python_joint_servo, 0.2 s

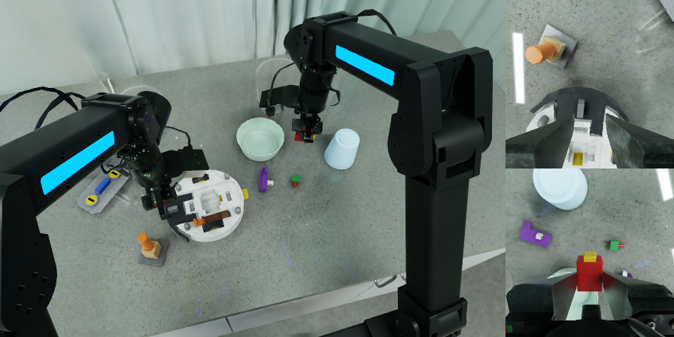R joints 4 124 104 -68 0 -61, 425 -218 146, 0 0 -100, -91 41 0, 29. L joints -23 116 85 -58 0 61, 353 109 128, -1 0 -100, 99 11 -1, 32. Camera 28 15 713, 50 -15 -85, -26 -96 1
right.servo_j([0.078, 2.173, 1.817, -1.179, 0.001, -1.059])
right.gripper.move(0.029)
left.servo_j([-0.400, 2.021, 1.490, -1.008, -0.004, 1.063])
left.gripper.move(0.032)

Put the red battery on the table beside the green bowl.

right.servo_j([0.000, 2.231, 1.827, -1.114, -0.001, -1.083])
right.gripper.move(0.000)
left.servo_j([-0.438, 2.018, 1.444, -0.963, -0.005, 1.098])
